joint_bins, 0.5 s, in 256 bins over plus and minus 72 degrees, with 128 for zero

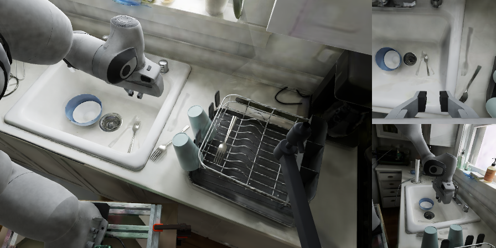R joints -20 0 0 -146 4 141 34, 409 -150 168, -7 7 -100, -24 -97 -6, 20. Camera -113 -349 848, 51 2 -86, 4 -100 0

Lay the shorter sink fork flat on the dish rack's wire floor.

144 168 126 139 110 151 150 66
